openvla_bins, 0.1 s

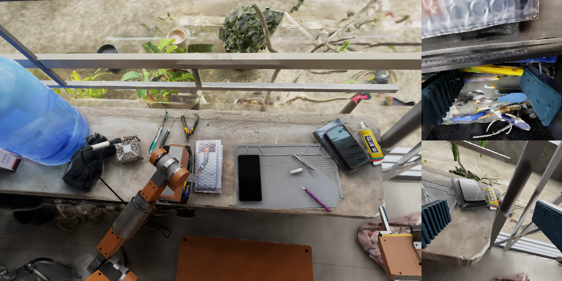R 509 187 655, 11 -76 64, 93 -15 -34, 88. L -97 141 868, 10 35 93, -16 93 -33, 59. Camera 870, -10 -35 -93

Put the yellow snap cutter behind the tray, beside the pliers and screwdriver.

128 128 128 128 128 128 255 128 128 128 128 128 129 157
